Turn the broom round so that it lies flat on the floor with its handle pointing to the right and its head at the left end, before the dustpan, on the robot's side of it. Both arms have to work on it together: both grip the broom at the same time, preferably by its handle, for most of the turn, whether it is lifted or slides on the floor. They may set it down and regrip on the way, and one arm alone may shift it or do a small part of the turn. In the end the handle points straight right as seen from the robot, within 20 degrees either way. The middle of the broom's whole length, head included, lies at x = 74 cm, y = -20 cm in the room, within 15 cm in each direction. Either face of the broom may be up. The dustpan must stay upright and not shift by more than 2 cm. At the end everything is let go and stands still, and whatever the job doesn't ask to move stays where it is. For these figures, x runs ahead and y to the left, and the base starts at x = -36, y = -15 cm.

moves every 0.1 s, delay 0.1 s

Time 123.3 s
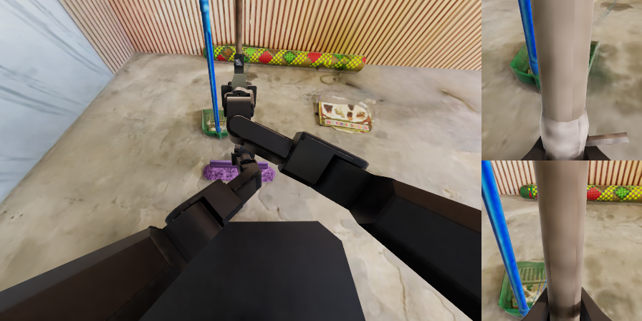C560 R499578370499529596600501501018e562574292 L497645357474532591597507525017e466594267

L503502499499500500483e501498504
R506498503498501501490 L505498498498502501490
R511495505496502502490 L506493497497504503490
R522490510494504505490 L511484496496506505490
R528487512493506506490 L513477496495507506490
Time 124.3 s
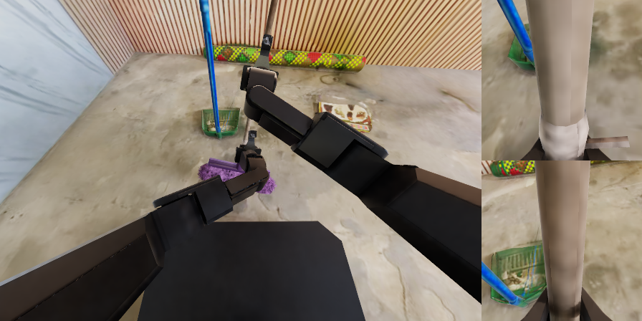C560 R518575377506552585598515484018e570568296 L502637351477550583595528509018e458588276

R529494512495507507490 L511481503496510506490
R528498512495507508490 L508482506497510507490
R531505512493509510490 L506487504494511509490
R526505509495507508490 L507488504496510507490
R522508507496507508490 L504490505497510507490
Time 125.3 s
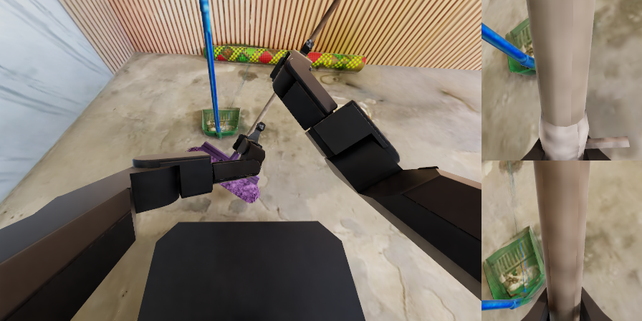C560 R543588385507573568581535454018e575570294 L503633353483564575581552473017e450574291

R517526501496508509490 L498505503496509509490
R516530500495508509490 L495507504496509509490
R514532499495508509490 L497508503496509509490
R512534497495507509490 L497509503496508509490
R512535495495507509490 L496510503496508509490
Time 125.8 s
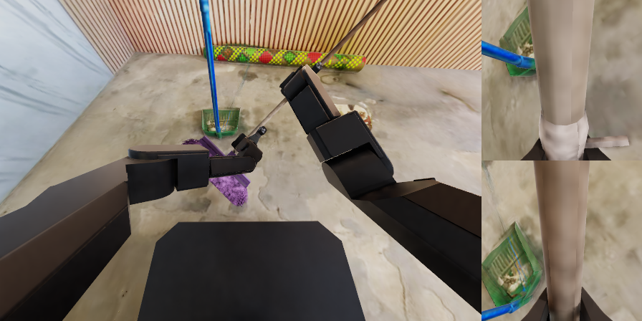C560 R551603384503580561568542441018e574575289 L501638354483568571568561458017e449570294

R512535494495508509490 L496510502496508509490
R508523496496505506490e491510493 L497506502497506506490
R506524495496505506490 L498506501497506506490
R507530493496506507490 L497508502497506507490
R509535491495507508490 L497511501496507508490
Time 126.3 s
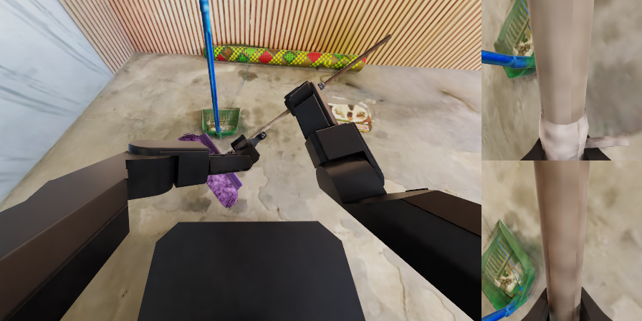C560 R556617381498584554556546431018e572580285 L499643354481571568555565447017e450568296

R507525494497505505490 L500509499497505506490
R506525493497505505490 L502509499497505505490
R507531489496506506490 L502510500496507506490
R508536487495507507490 L502512498495508507490
R505524491496505504490 L501509498497505505490
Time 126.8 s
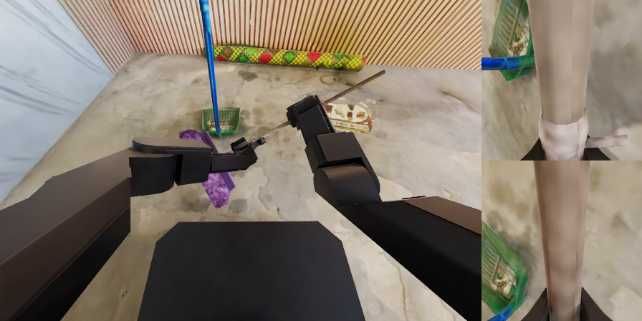C560 R559632376493588548544546423018e571583282 L497649353479574564542566437017e452567297

R503524490496504504490 L501509497497505504490e503503499
R503530487495505505490 L502511496496506505490
R505536483494506505490 L502515493494506505490
R503527486496504503490 L503512494496504503490
R502528484495504503490 L502513493496504503490
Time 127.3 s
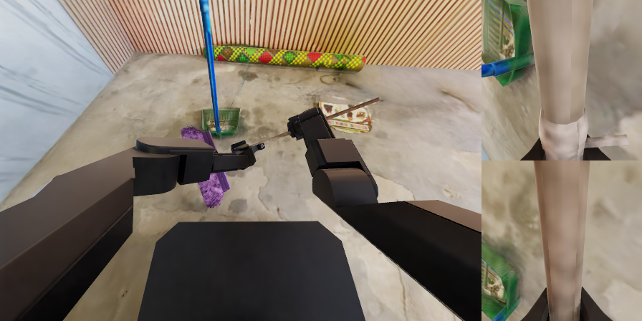C560 R561644371490590542535543417018e570585280 L496655352478577561532564430018e454568296

R502531482495506504490 L502516491495506504490
R502535479494506505490 L503518490494507505490
R502526484495504503490 L503513492496504503490
R501525482495504502490 L503512491495504502490
R501528478494505503490 L502516488494506503490
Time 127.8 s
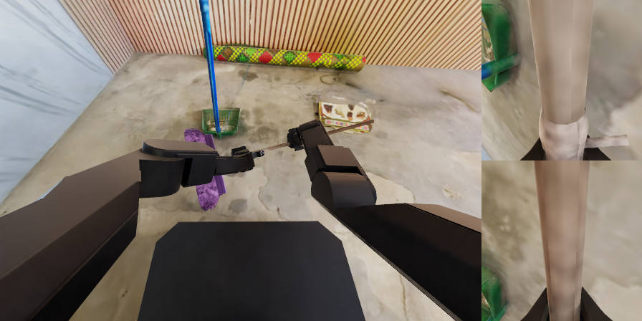C560 R562656363487593535525538411018e570587277 L495662348478580556522560423018e457569296

R500532475493506504490 L501518487494507504490
R500523482495504502490 L503513489495505502490
R499522479495504501490 L503512488495505502490
R498524474494505502490 L501515485493506502490
R498527470493506502490 L501517482492507502490
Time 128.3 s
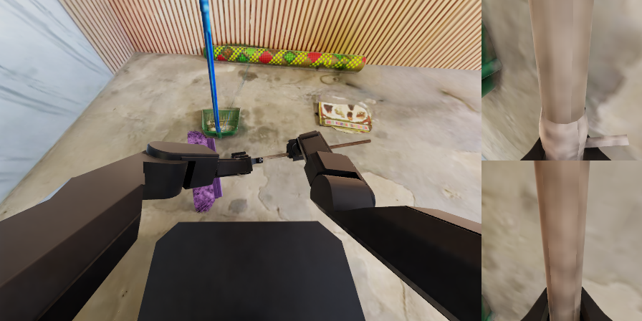C560 R562668353485595528516530406018e569589274 L494668344478584550512553416017e458570295

R498520478495504501490 L502512487495505501490
R497519477494504500490 L501512486495504501490
R497520473493505500490 L501515484493506501490
R496523468493506501490 L500517481492507501490
R497518475495504501490 L501513486495505500490e499507495
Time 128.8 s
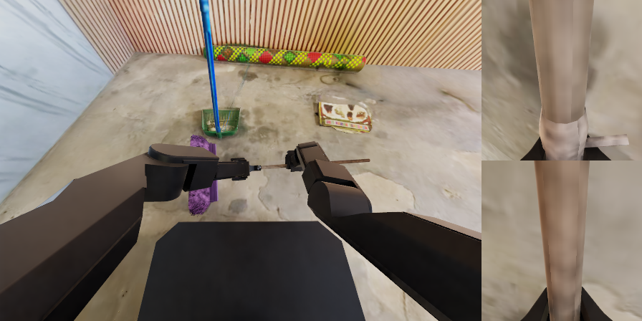C560 R561677341485597518507519402018e568593270 L492675337480589542503543410017e459572293

R497517474495504500490 L502513485495505500490e499508494
R496517472494505499490 L500516483493505500490
R493518470494505500490 L499516483493506500490
R494513478495504500490 L500511487495504500490
R495510482496503500490 L502509490496504499490
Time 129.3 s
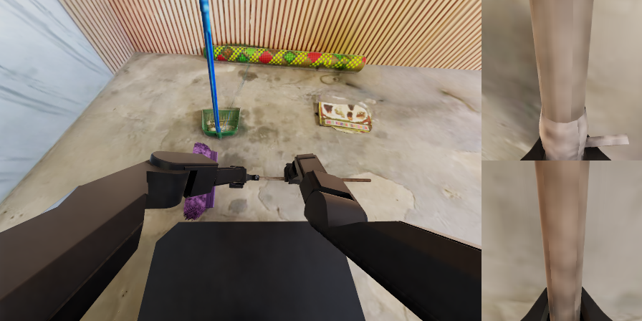C560 R559685327485599508499508400018e566596264 L491683328483593533496533406017e459575291

R496509484497503500490 L503508491496504499490
R496510482497504500490 L502509490497504500490
R496509483497503500490 L503508490497504499490
R496507488498502500490 L504506492497503499490
R497505492 L504504496498503500490
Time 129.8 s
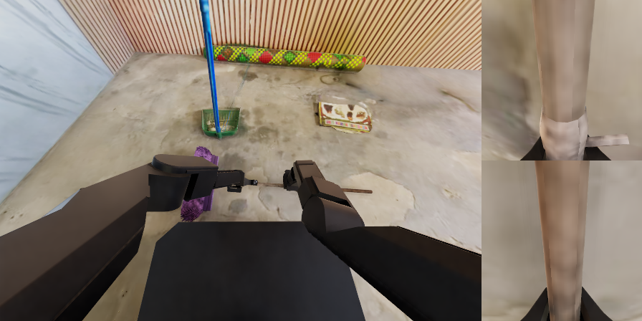C560 R558689320486599503495503400018e564598260 L490686325485594529492528404017e459576290

R497504493499502499490 L505504496499503500490
R497505492 L505504494499503500490
R496505492499501500490 L503504494498503499490
R496505491498502500490 L503504494498503499490
R497503494 L503503496
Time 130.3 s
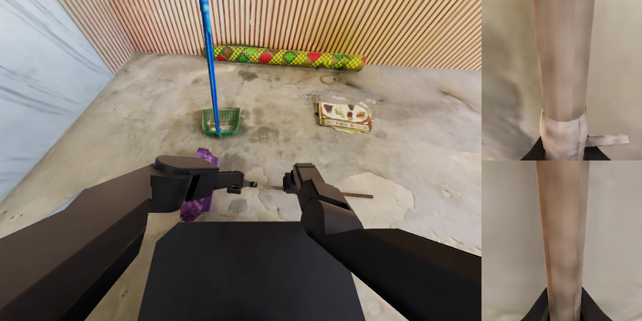C560 R558690317486599502492500400018e563599259 L490688323486595528490526404017e460577289

R497502497 L503502497
R498502498e503502497 L505501497
R498502498e503501498 L505501497
L507501496
L508500496
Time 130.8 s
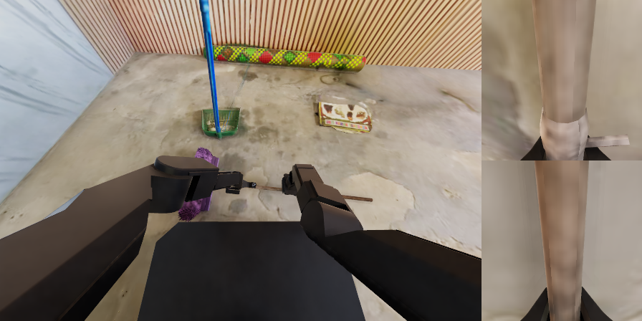C560 R557691316486599501491500400018e563599258 L489689324485595528489527404017e460577289

L508500497
L508500497
L508500497
L507500497
L507500498
L507500498
L506500498
L506500498
L505500499
L504500499
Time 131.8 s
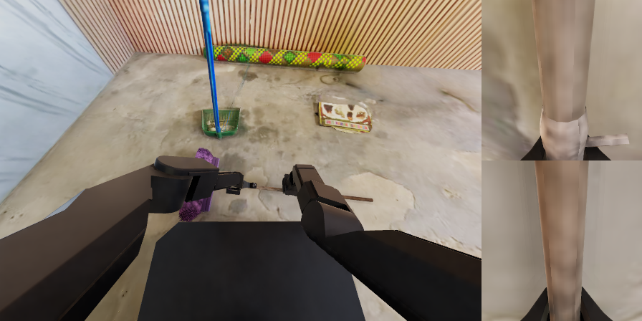C560 R558691315487599501491499400018e564599258 L490689323486595528489526404017e460577289

L503500500
R499500502
R499499502
R499500502
R498500502
R498500501
